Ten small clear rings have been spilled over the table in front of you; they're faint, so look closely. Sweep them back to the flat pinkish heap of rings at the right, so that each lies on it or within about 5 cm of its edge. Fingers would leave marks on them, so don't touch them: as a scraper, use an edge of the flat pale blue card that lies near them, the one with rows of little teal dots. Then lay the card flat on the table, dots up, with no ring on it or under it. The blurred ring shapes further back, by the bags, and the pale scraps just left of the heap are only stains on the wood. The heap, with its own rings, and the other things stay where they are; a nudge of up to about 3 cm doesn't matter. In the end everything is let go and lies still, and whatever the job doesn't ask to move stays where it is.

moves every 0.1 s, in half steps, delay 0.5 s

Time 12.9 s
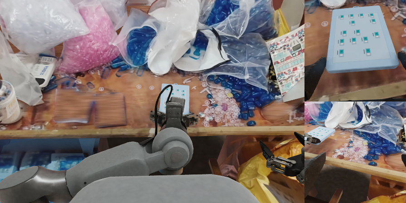C553 R582674359470527591595506529101e598683207 L520705403510561578599499488096e428676317

L460504507
L443504510
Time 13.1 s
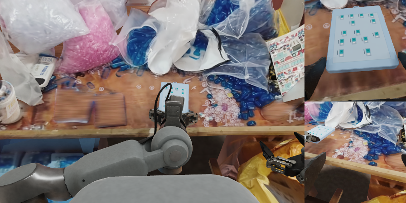C553 R582674359470527591595506529101e598683207 L519705403510561578599499488096e427675318

L439504510500498498490
L435504513
L435504511e447482484
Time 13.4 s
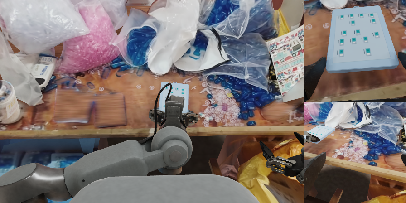C553 R582674359470527591595506529101e598683207 L519705403510561578599499487096e426675318

L433504511e447480482
L435502513
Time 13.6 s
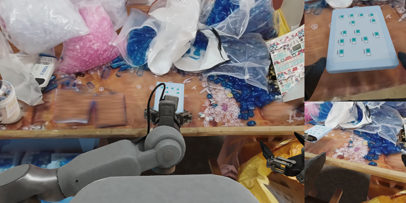C553 R582674359470527591595506529101e598683207 L514705404510561579599499488096e422674316

L437504513500498500490
L435504513
